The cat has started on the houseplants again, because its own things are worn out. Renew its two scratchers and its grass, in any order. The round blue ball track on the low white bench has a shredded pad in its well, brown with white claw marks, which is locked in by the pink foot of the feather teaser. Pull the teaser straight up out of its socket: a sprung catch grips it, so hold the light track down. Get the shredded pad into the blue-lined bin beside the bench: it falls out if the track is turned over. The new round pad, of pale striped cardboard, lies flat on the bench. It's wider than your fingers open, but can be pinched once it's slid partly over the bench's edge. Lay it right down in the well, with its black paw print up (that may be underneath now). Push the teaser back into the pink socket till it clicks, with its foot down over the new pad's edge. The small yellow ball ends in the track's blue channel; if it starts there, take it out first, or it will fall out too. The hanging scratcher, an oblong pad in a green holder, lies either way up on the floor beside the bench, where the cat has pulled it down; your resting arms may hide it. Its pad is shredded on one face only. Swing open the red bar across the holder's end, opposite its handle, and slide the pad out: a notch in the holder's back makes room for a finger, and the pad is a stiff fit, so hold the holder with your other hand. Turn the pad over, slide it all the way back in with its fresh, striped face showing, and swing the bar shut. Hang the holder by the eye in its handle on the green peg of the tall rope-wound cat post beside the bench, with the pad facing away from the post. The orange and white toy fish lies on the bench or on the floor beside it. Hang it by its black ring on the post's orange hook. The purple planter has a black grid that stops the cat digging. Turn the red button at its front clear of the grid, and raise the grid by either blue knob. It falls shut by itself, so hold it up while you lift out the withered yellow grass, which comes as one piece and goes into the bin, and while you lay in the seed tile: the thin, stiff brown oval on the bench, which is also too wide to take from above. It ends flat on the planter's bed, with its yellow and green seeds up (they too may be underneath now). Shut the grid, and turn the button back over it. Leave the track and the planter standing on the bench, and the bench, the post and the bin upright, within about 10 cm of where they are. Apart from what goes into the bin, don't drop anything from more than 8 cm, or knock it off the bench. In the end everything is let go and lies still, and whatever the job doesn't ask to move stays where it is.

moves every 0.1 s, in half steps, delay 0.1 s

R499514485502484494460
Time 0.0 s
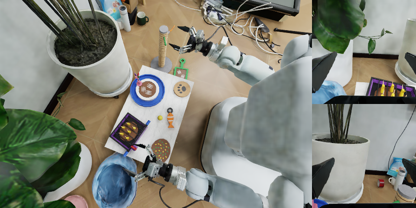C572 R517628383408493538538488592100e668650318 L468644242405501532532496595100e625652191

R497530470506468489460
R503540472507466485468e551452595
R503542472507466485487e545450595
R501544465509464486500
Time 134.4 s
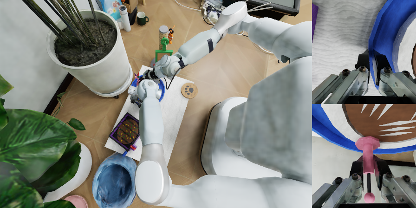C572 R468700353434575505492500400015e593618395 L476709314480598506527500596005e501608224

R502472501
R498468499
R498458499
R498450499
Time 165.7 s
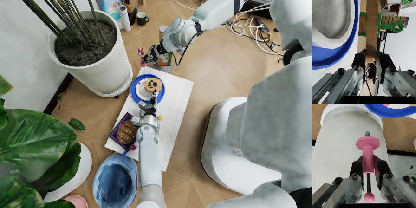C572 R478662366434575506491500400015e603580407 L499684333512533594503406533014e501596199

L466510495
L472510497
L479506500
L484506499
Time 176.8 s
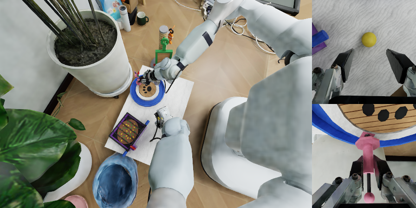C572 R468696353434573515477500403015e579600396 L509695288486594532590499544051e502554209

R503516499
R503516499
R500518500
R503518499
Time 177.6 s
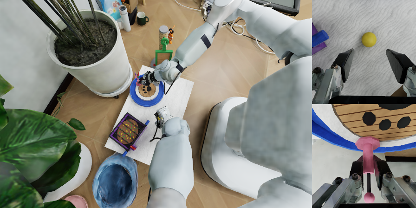C572 R468699353433573516477500403015e578601396 L509695288486594532590499544051e502555210

R504508499
R504508499
R504508499
R504508499
R504508499
R504508499
R504508499
R504508499
R504508499
R504508499
R504508499499500497525 L497530510
R504508499499500497525 L494558519
R504506499501498498521 L496546513
R503502499501498498508 L494536513
L491542516
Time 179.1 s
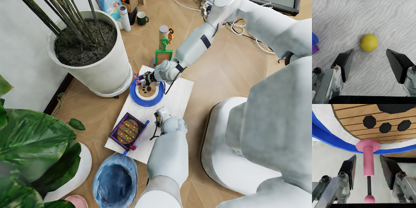C572 R468700353434573515477500403038e578601396 L508703290486594531590499544051e499561214

R516474497 L496536513
R530448493 L499522510
R533432490 L499514510
R520448490 L499508508
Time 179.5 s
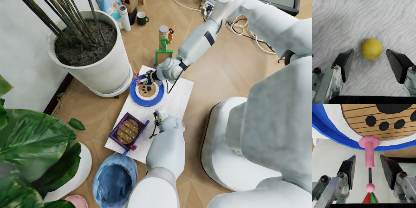C572 R473695353435574516477500403040e581599398 L507709292485594531590499544051e498565217

R518446491 L500502506500502500460
R521436492 L503500505500502500460
R520428492 L503500505500502500460
R513446492e524492510 L503500505500502500470
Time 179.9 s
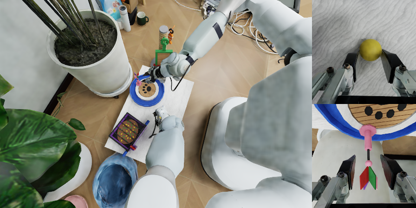C572 R477684352435574515477500403040e585594401 L507710292486594531590499544031e498566218

R506474496e515502505 L501482504502500501470e502494488
R503494497 L501466504502500501470e504484480
L500464506
L500478506
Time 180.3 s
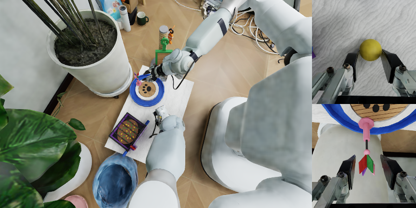C572 R478679351434574515477500403040e588593402 L507706292485594531590499544031e499564216

L501482504
L501482503
L501480504
L501482504
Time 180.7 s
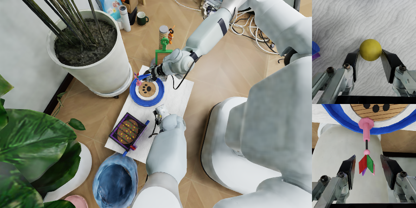C572 R478679351434574515477500403040e588593402 L507702293485594531590499544031e499561215

L501484504
L501484503
L501484503
L499490504
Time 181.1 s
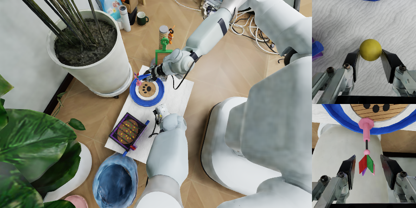C572 R479679351434574515477500403040e588593402 L507699293485594531590499544031e500559214

L499496504
hold
hold
hold
R519484513500500500540 L490492530502506501490
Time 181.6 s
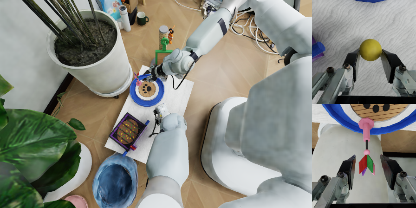C572 R479679351434574515477500403040e589593402 L507698293485594531590499544031e500558214

R536466524500500500540 L480486556506510502490
R536460526499500502530 L475484565507508504490
R537458523499500502512 L468498559505506504490
R541458524 L466508560506508502490
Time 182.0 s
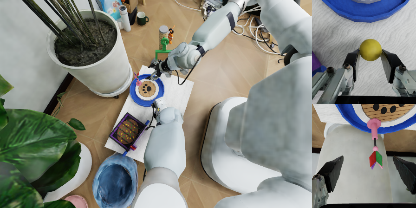C572 R485673356434574515477500403078e597590405 L503696303486593535592499539031e500559218

R537460523 L463510555504506501490
R536458524 L464518553504504501490e491538522
R542456526 L464526558e490550524
R535460522 L472526548502502501490
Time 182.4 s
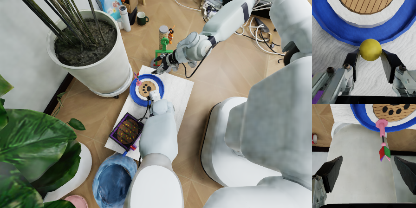C572 R494666361435574516477500403080e610585407 L496699314487591538594499535031e499563224

R537460523 L484524529
R542456526 L492528510
R534460524 L499528504e494538492
R514478509 L500526500e494540485
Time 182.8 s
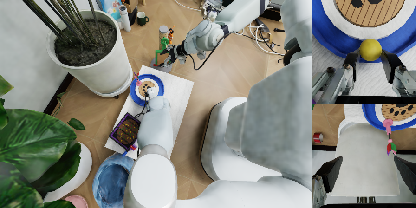C572 R502658367435574516477500403080e623582407 L493704319486591539594500534031e498570227

R503492499 L499524502
L501520503
L499516502
L502510501e498516493
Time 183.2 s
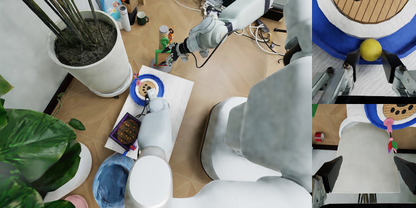C572 R504656368434574516477500403080e626581407 L493708319487591539594499534031e497575226

L503504499e499514491
L502500501500500500522
L502500501500500500522
L502502501500500500518
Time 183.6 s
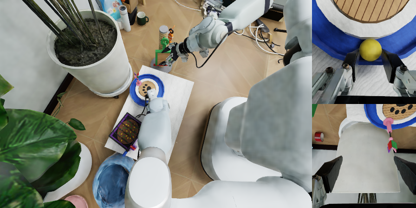C572 R504656368434574515477500403080e626581407 L493709319486591539594499534039e497577225

L502502501500500500507
hold
hold
hold
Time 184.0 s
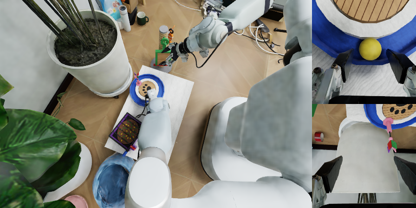C572 R504656367434574515477500403080e626581407 L493709319486591539594499534051e497576225

hold
L500476500
L500450500
L498428499502500501528
L502424494502500501528
L502446494500502500520
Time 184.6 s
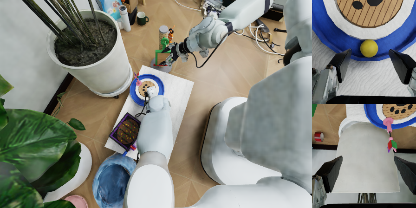C572 R504656367434574515477500403080e626581407 L493699318487591539594499534066e497571222

L504446495500502500507
L505440491
L502438492
L501464496
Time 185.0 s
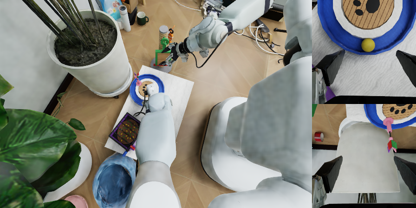C572 R504656367434574515477500403080e626581407 L494688316487591539594499534079e499563217

L501472496e510460503
L502470492e513454506
L500468494
L502478494
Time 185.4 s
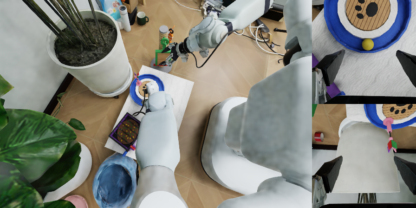C572 R504656367434574515477500403080e626581407 L494681316487591539594499534079e501556216

L502482494
L501482496e509470505
L503482499e511468510
L499486496
